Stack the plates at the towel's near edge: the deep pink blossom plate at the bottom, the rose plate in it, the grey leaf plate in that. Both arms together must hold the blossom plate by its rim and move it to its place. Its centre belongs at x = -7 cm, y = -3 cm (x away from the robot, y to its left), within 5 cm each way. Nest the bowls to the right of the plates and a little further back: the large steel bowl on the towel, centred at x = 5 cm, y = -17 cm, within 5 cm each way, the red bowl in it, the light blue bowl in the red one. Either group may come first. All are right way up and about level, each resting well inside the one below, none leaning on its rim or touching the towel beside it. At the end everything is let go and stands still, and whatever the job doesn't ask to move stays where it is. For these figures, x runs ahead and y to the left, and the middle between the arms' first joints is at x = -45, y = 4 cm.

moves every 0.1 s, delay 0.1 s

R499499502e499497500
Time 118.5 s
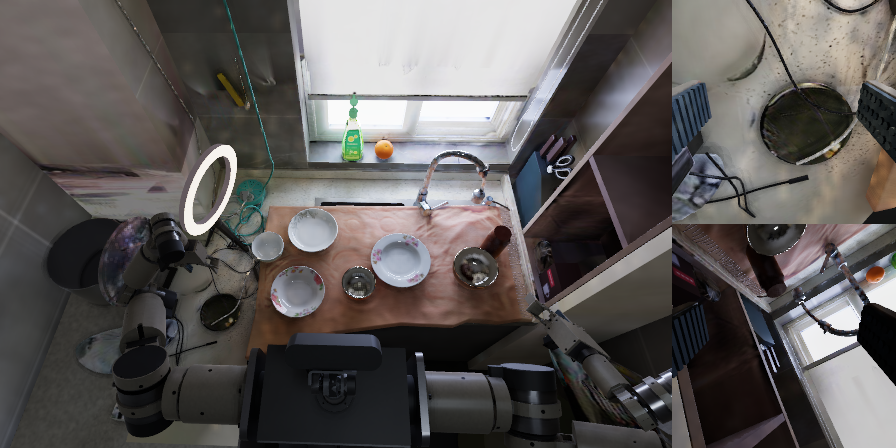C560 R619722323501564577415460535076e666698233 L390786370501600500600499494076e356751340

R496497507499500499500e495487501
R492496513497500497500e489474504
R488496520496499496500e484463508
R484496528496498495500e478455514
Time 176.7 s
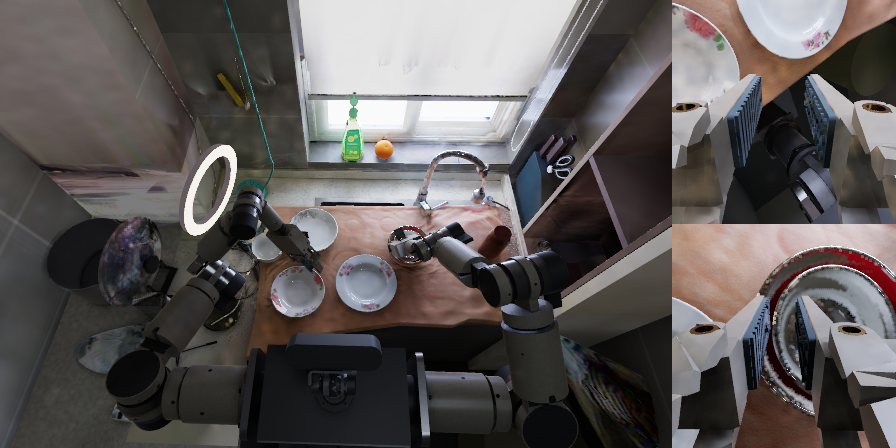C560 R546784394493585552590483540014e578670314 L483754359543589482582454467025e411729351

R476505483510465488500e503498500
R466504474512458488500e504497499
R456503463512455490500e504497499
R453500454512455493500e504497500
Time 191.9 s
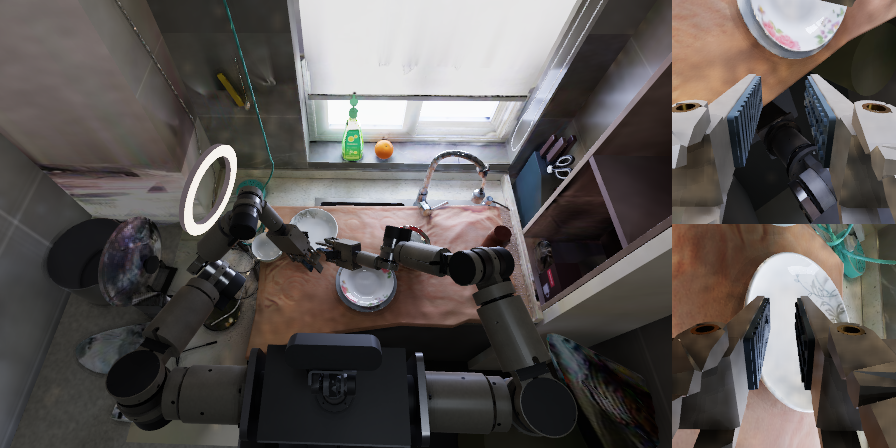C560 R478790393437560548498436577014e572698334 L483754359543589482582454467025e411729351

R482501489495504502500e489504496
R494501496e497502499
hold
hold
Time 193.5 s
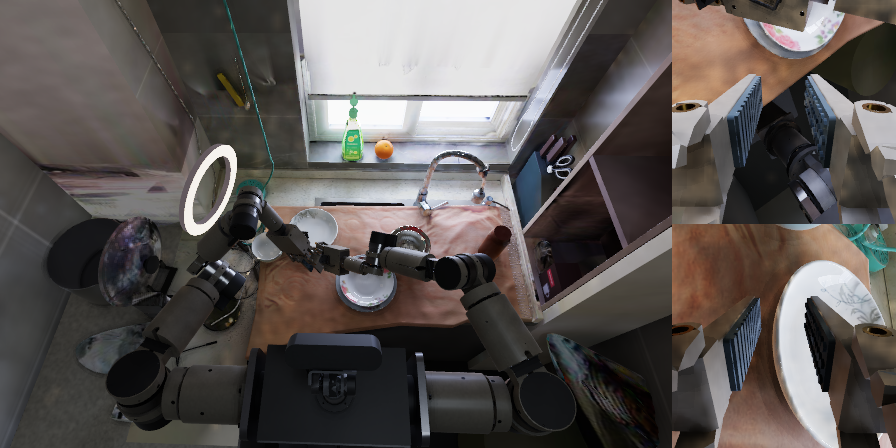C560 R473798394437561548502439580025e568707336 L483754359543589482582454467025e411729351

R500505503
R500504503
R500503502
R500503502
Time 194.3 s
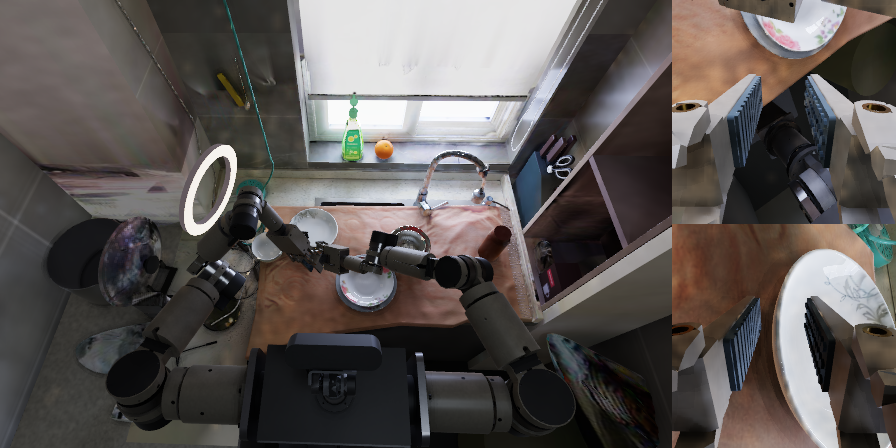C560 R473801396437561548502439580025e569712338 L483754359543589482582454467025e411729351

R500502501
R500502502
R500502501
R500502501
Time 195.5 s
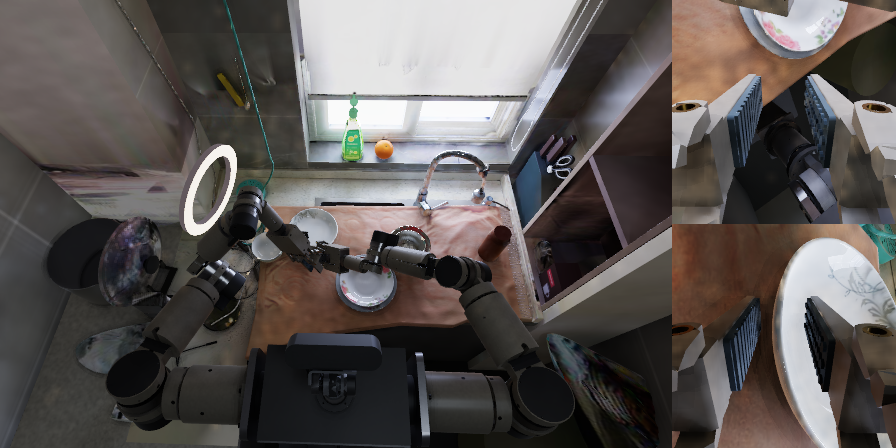C560 R473803397437561548502439580025e570715339 L483754359543589482582454467025e411729351

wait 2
R500500500500500500475
R500500500500500500475
R500500500500500500485
R500500500500500500494
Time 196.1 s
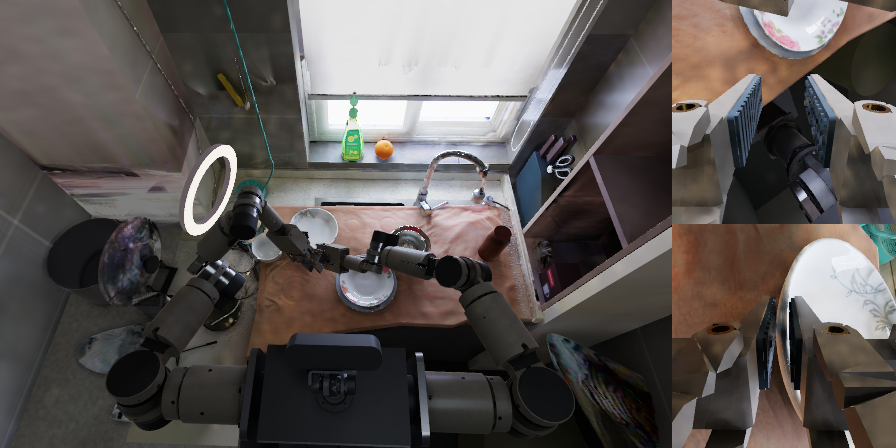C560 R473803397437561548502439580007e570715339 L483754359543589482582454467025e411729351

R500500500500500500494
R500500500500500500494
R500494500
R500488500
R500485501
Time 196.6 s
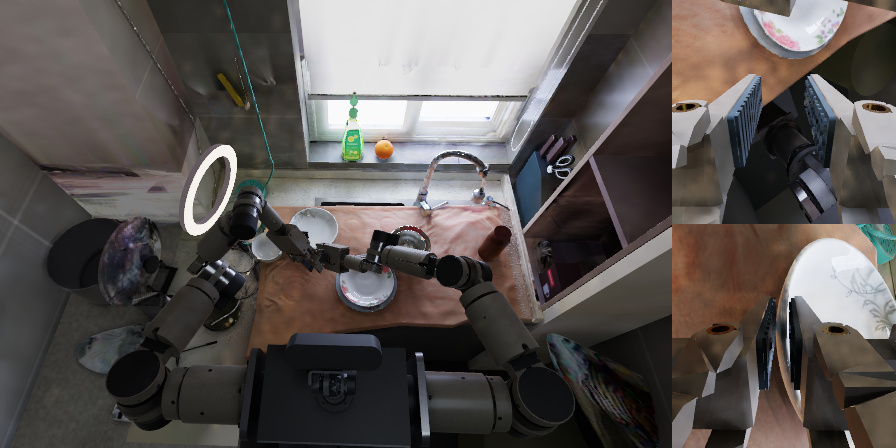C560 R473801397437561548502440580007e571714339 L483754359543589482582454467025e411729351

R500485501
R500486500
R500486500
R500485501
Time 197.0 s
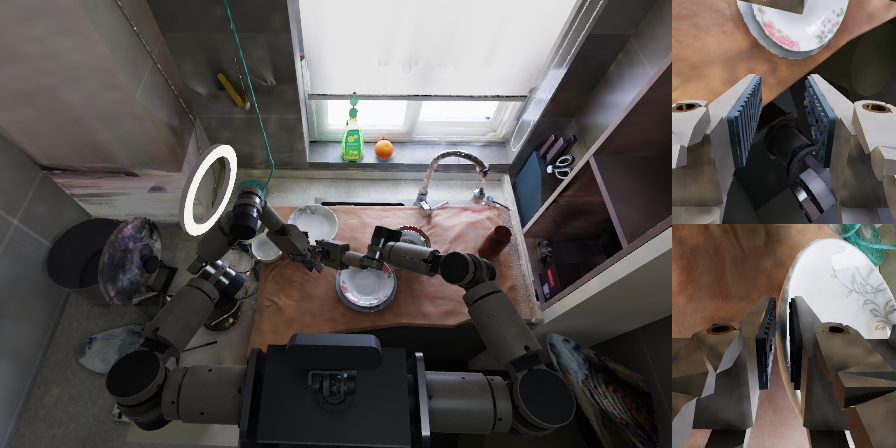C560 R473795397437561548502440580007e573710339 L483754359543589482582454467025e411729351

R500489501
R499496500
hold
hold
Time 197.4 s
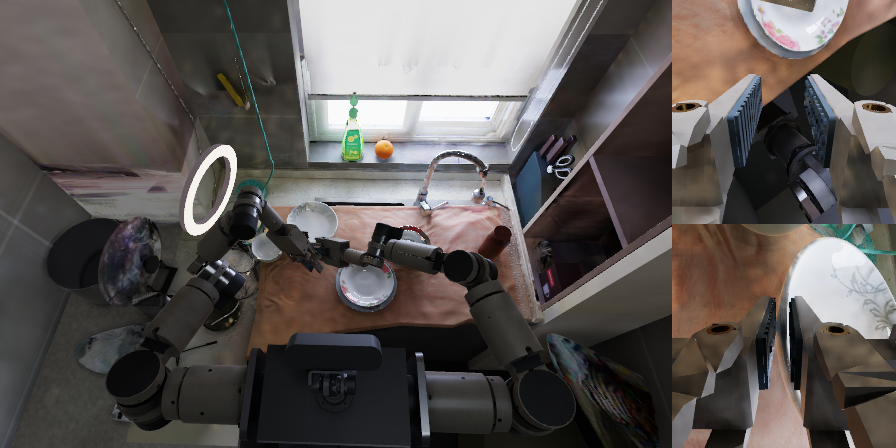C560 R473793397437561548502440580007e575708339 L483754359543589482582454467025e411729351

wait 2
R503499501501499500494e503499501
R509497504504497500494e507495501
R518494506508493499494e513489502
R527494504511489497494e519484502
R535494498512486497494e522478499
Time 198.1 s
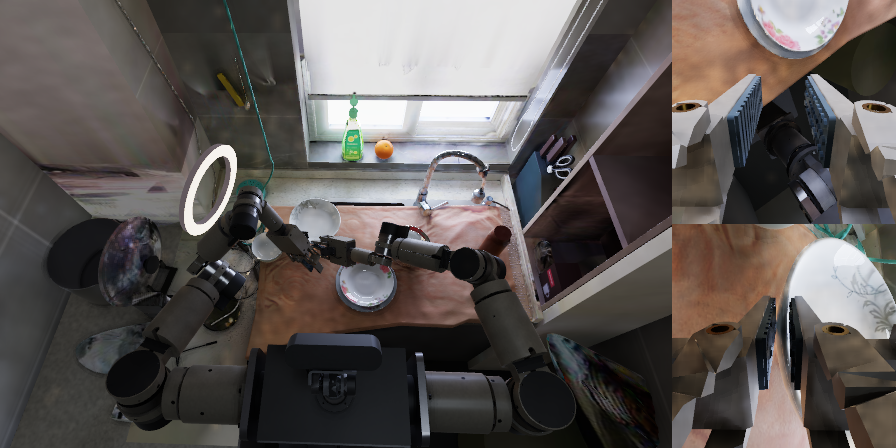C560 R480791398433557548493431572007e580704340 L483754359543589482582454467025e411729351

R543496489510484497493e527475498
R553500480507483496493e532475497
R558501467503481496493e534473495
R562502455498482496493e535473492
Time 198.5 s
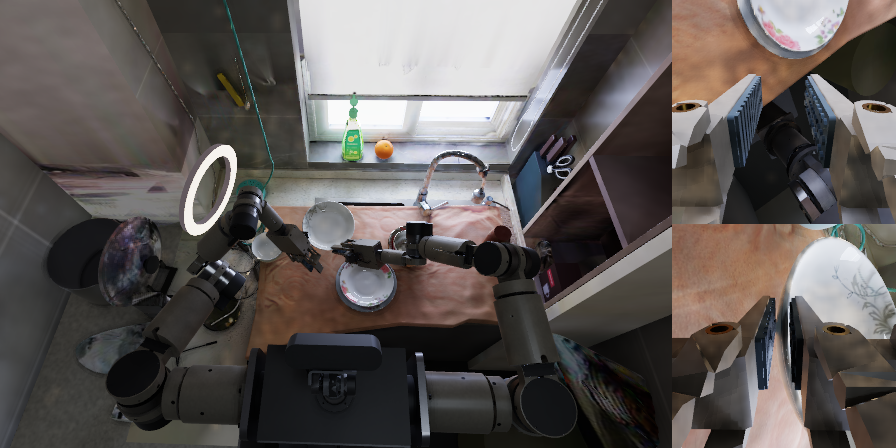C560 R501790388424556533471425560008e592694338 L483754359543589482582454467025e411729351

R564502447494483496493e534475489
R561499442492485498493e532477488
R554496443491488499493e528481487
R545494449490490499493e524484488
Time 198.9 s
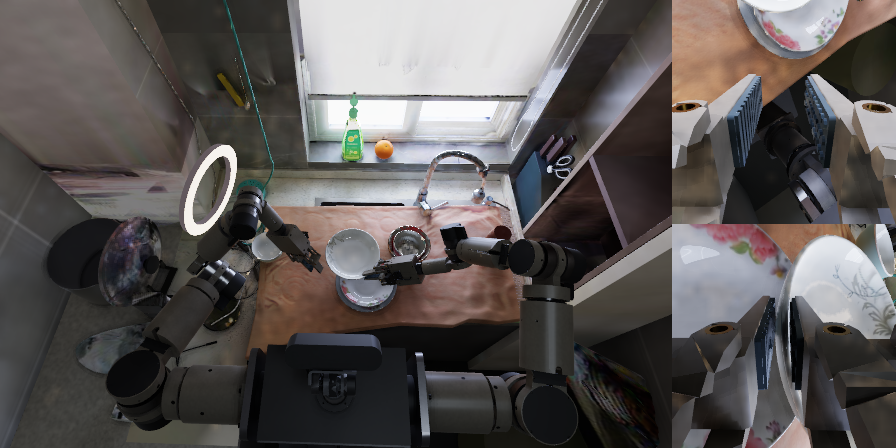C560 R526790362421561508455433559008e604685333 L483754359543589482582454467025e411729351

R533493459492493500493e518489490
R519495476495497501493e510494494
R507498492e504498498
hold
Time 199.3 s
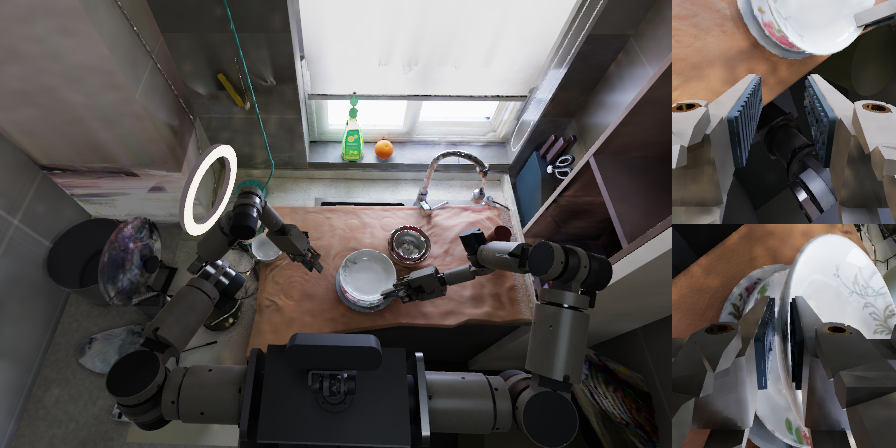C560 R535788350421561498451438562008e610681330 L483754359543589482582454467025e411729351

hold
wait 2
R500503500
R500506501501500500493
R499506501
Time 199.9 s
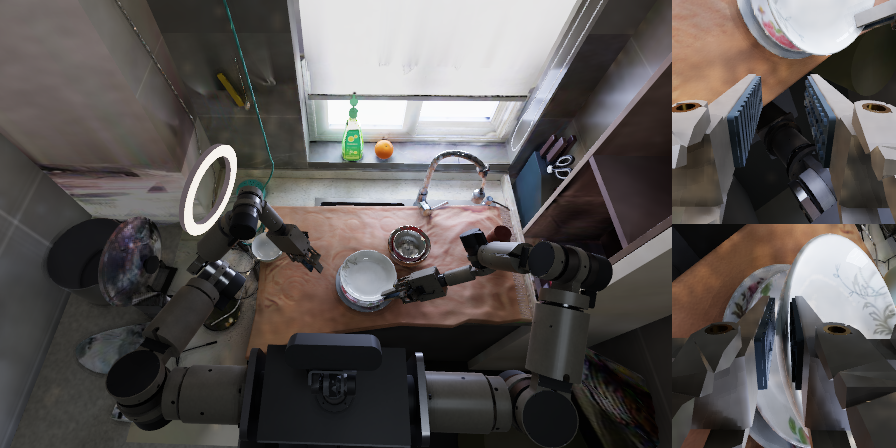C560 R535789350421561498451438561008e610682331 L483754359543589482582454467025e411729351

R499505500501500500493
R500504500
R500504500
R500504500501500500493
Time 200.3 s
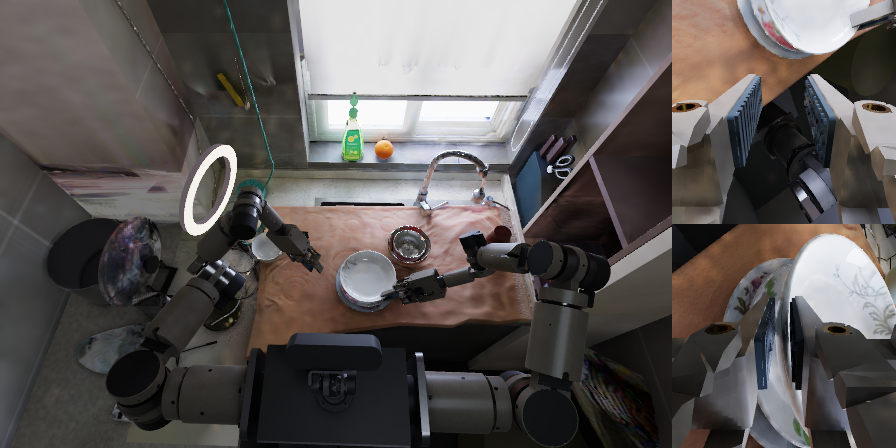C560 R534791350421561499451437561008e611683332 L483754359543589482582454467025e411729351

R500503500
R499503500
R499503500
R500502500501500501493
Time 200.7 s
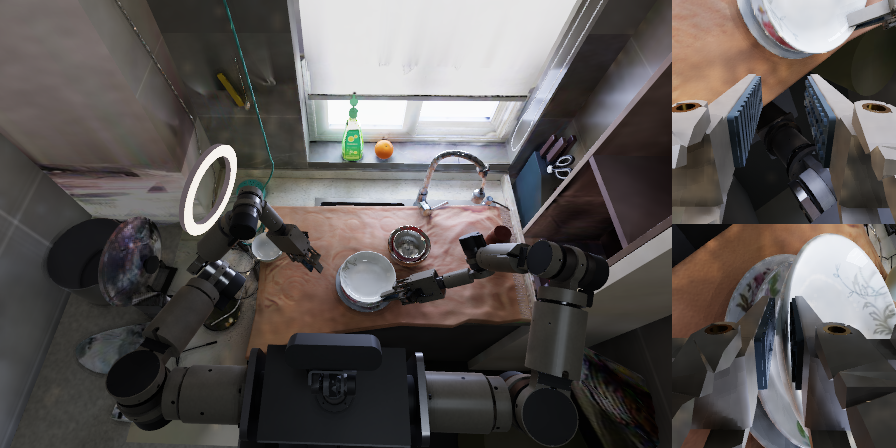C560 R534792350421561499451437560008e611685332 L483754359543589482582454467025e411729351

R500502500
R500503500
R500503500
R500502500
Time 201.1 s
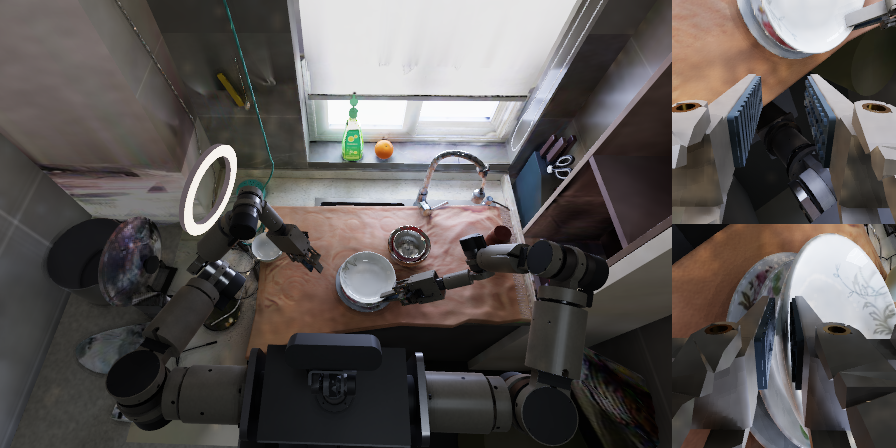C560 R534794350420560500452436560008e612686333 L483754359543589482582454467025e411729351

R500502500
R500502500501500500493
R499502501
R499502500
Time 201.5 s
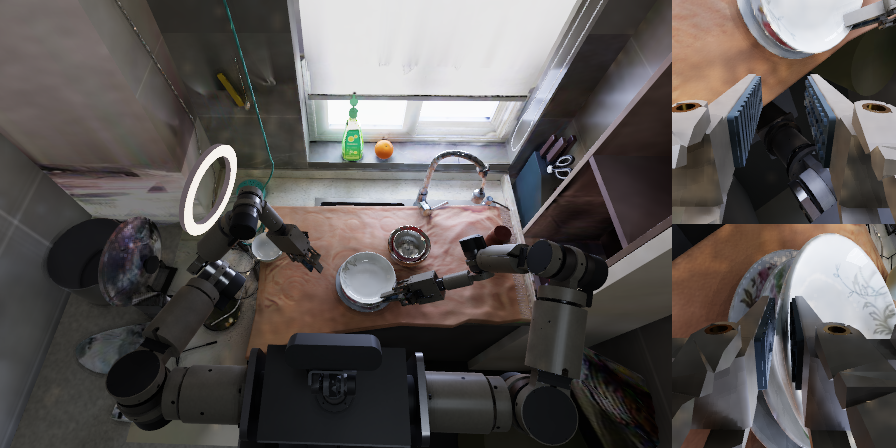C560 R534794350420560500452436559008e612687334 L483754359543589482582454467025e411729351

R500502500
hold
hold
hold
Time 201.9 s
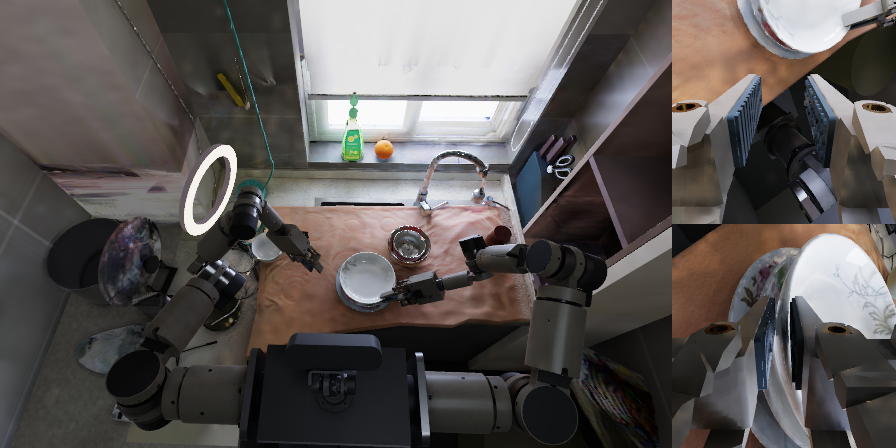C560 R534795350420560500452436559008e612687334 L483754359543589482582454467025e411729351

hold
R500500500501500500514
R500500500501500500506
hold
hold
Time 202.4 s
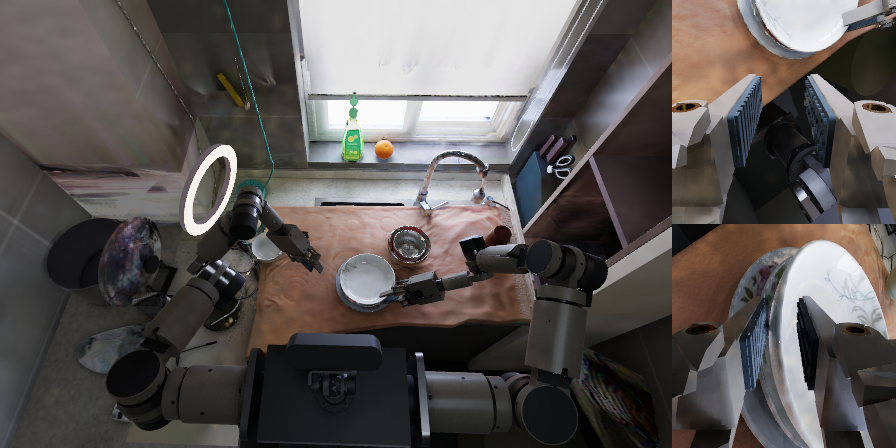C560 R534795350420560501452435559015e613687334 L483754359543589482582454467025e411729351

hold
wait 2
R501495498
R503489496
R504487496
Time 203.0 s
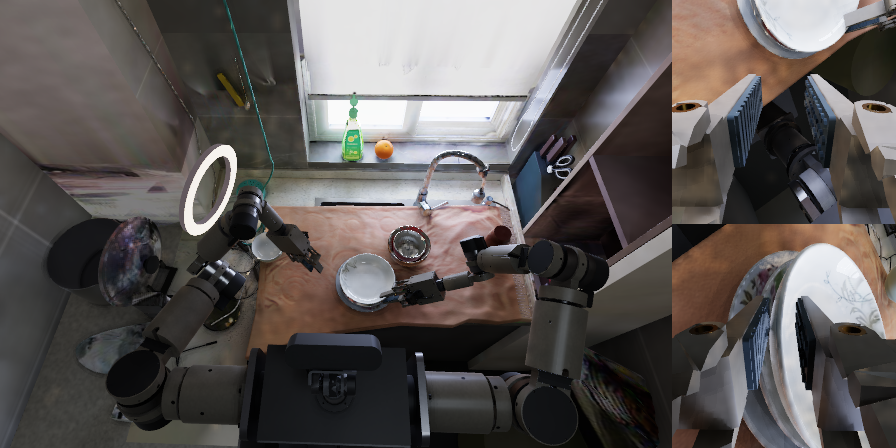C560 R535793349420560501452435559014e613685332 L483754359543589482582454467025e411729351

R504488496
R504488496
R504487496
R504487497
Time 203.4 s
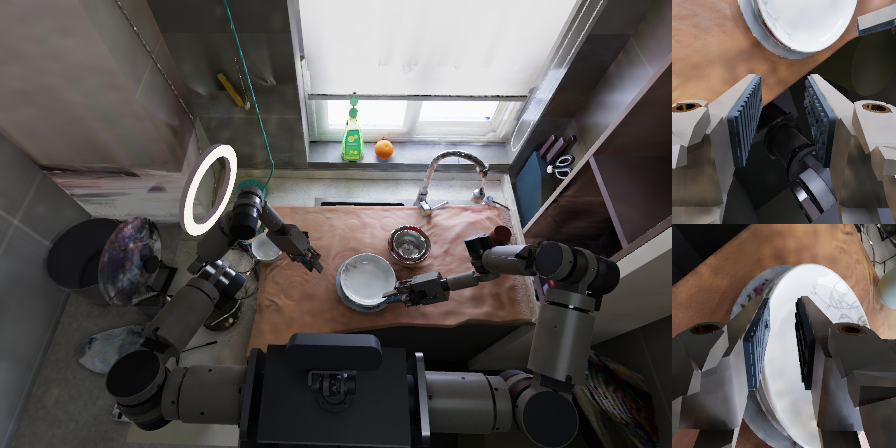C560 R536787348420560501452435559014e614680329 L483754359543589482582454467025e411729351

R503493498
hold
hold
hold
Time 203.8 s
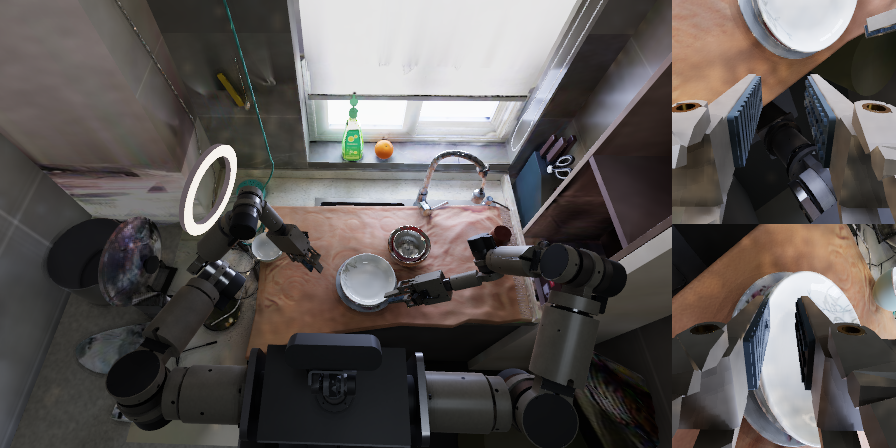C560 R537785347420560501452435559014e614678327 L483754359543589482582454467025e411730351

L497505505502500502500e499501500
L488520517506500506500e498506501
L477536531511500511500e496514501
L466547540515501515500e494519501
L458551544517503518500e492522500
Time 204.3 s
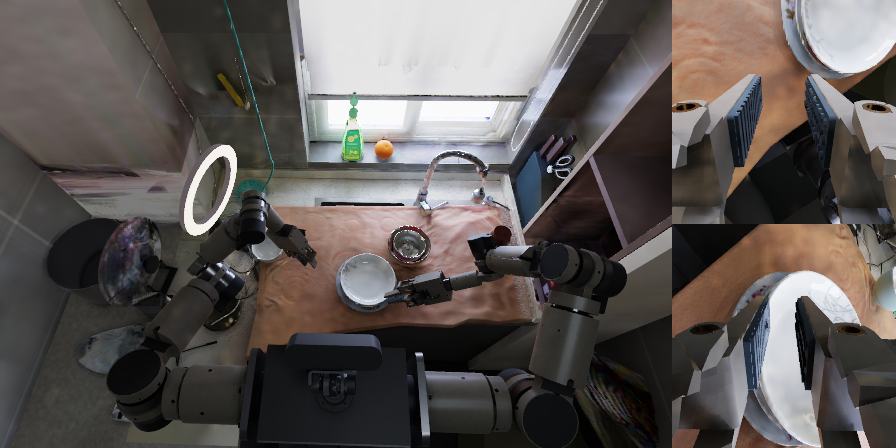C560 R537785347420560501452435559014e614678327 L474768371529596497587473460025e410734351

L453549542516505521500e493523499
L453543537515506521500e494523498
L458533530513506519500e493521498
L467523521509505515500e495516498
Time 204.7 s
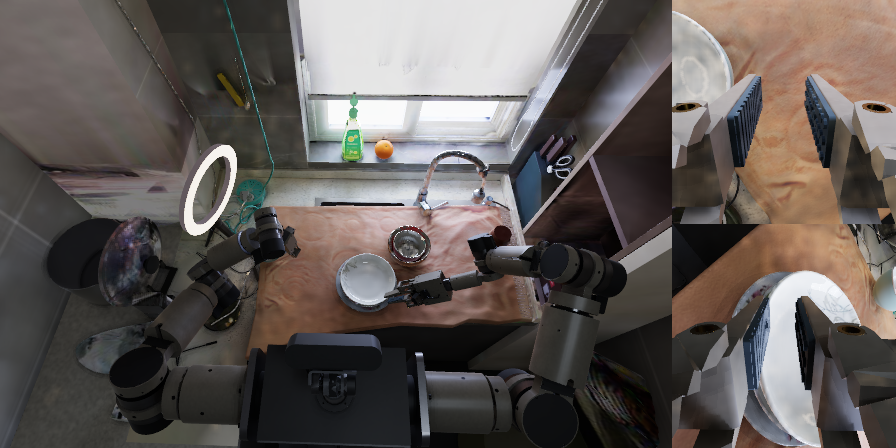C560 R537785347420560501452435559014e614678327 L455786389500598520586510450025e407743351

L481513511505503509500e497510498
L493505503502501503500e499504499
hold
hold
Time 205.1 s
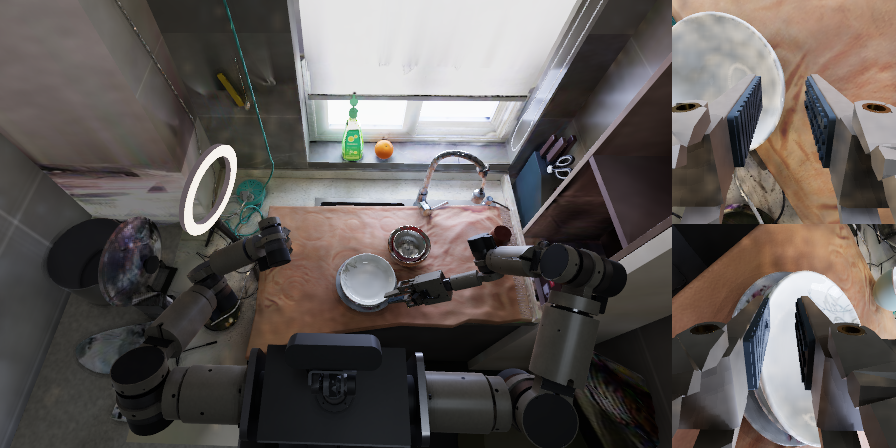C560 R537785347420560501452435559014e614678327 L450789391493597525584519449025e406746350

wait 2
L500503501500500500507
L499506501500500500507
L498507500500501500505
L499507500e505512496
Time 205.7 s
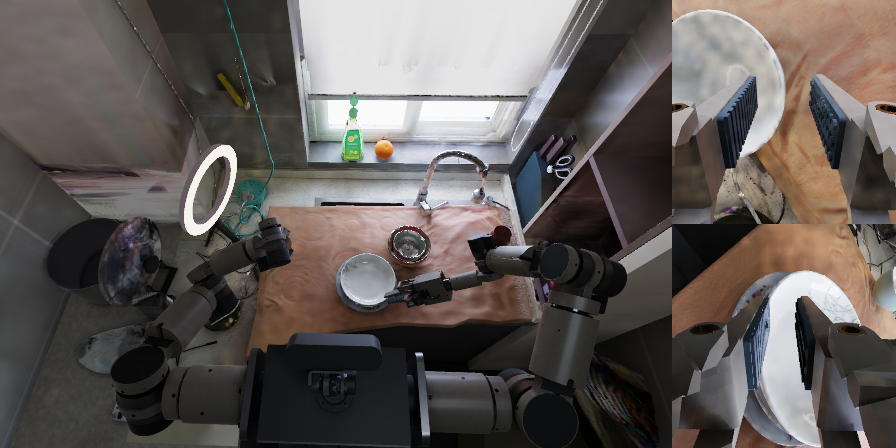C560 R537785347420560501452435559014e614678327 L449791392494597525584519448031e406748350

L499506501e508512495
L500505500
L499504500
L499504500
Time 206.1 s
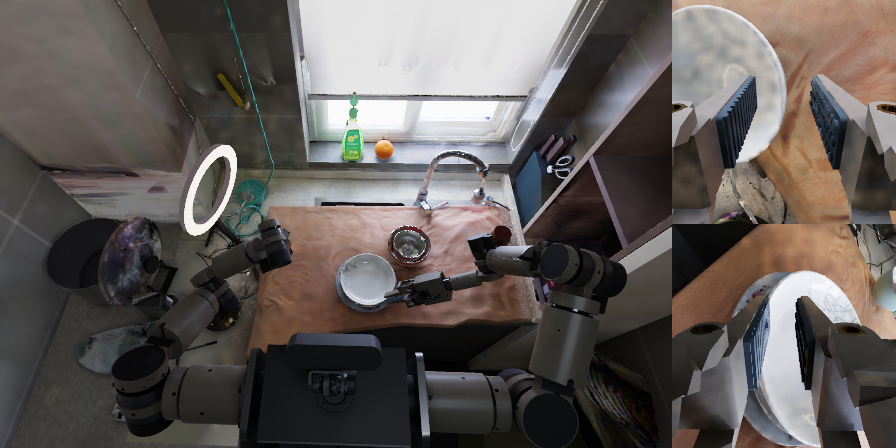C560 R537785347420560501452435559014e614678327 L449793392494597525583519448031e406751349

L499504500
L500504500
L500503501e504505498
L499503501e505505497
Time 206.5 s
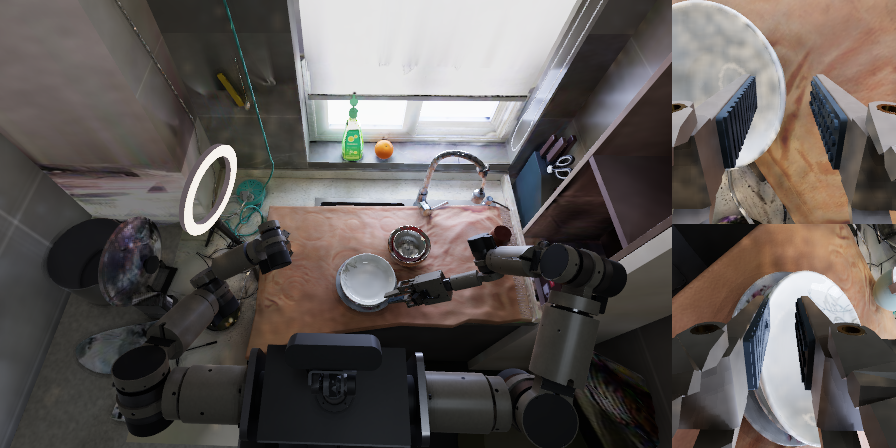C560 R537785347420560501452435559014e614678327 L449795392493597525583519448031e406753348

L500503500
L500502500
L500502500
L499502500
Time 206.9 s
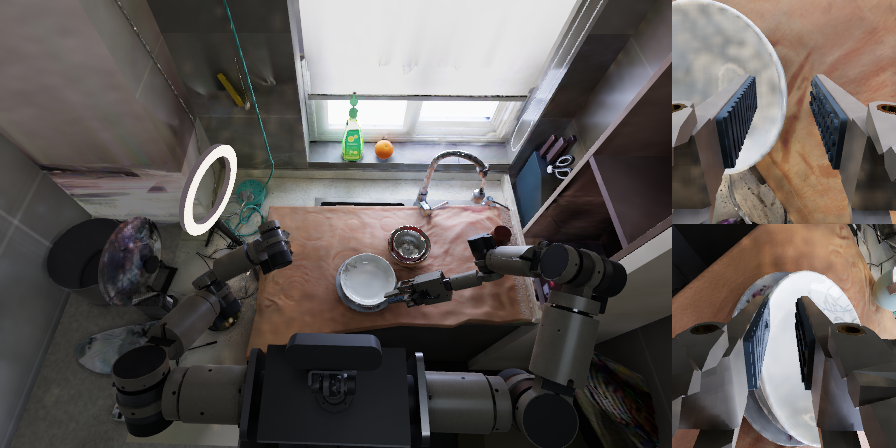C560 R537785347420560501452435559014e614678327 L449796392494597525583519448031e407754348

L499502500
L500503500
L500503500
L499502500
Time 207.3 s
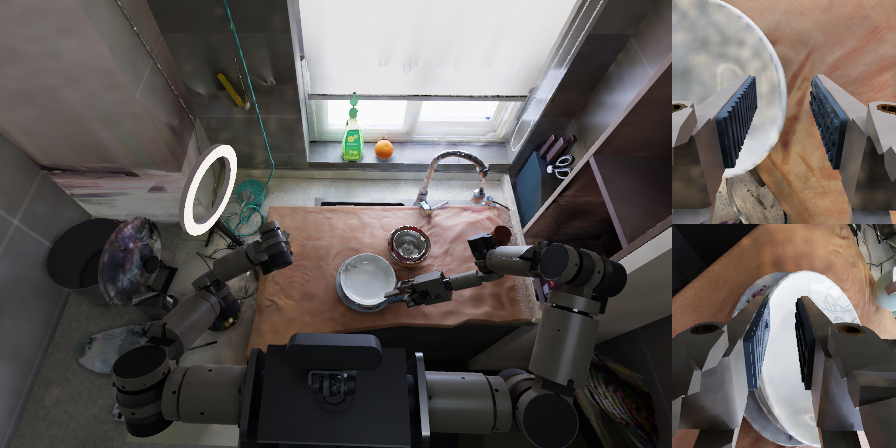C560 R537785347420560501452435559014e614678327 L448797392494597525583519448031e407755348

L499502500
L500502500e504504498
Le505503498
hold
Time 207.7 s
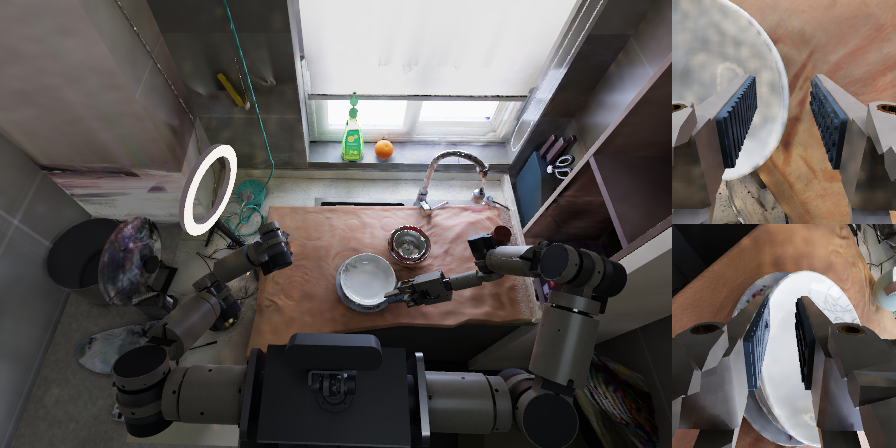C560 R537785347420560501452435559014e614678327 L448798393494597525583519448031e407756347

hold
hold
L500500500500500500468
L500500500500500500468
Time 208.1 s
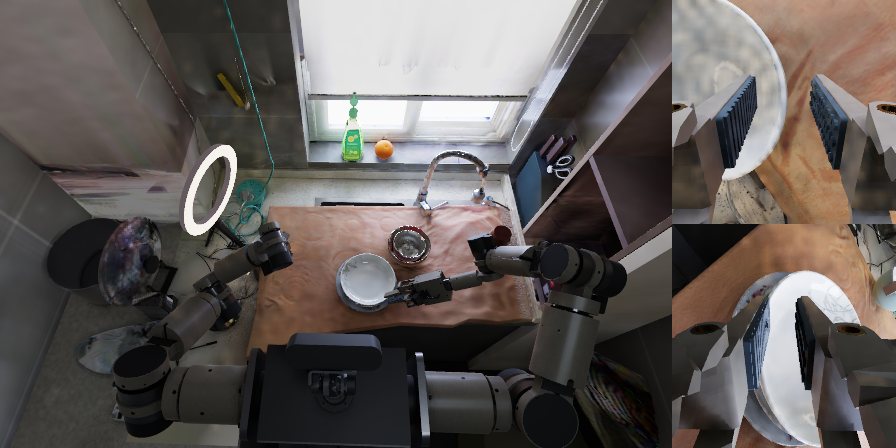C560 R537785347420560501452435559014e614678327 L448798392494597525583519448021e407756347

L500500500500500500479
L500500500500500500492
L500500500500500500492
L500500500500500500492
L500494500
L500488500
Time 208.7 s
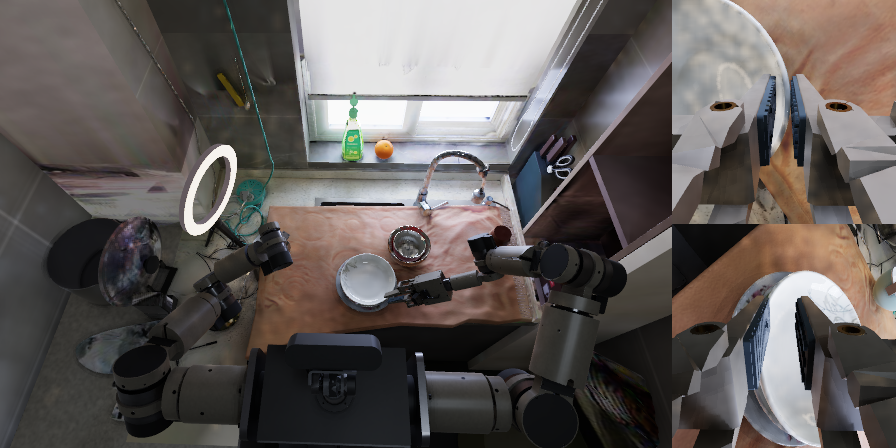C560 R537785347420560501452435559014e614678327 L448797392494597525583519448008e407755347

L500486501
L500486501
L500485500
L500491500
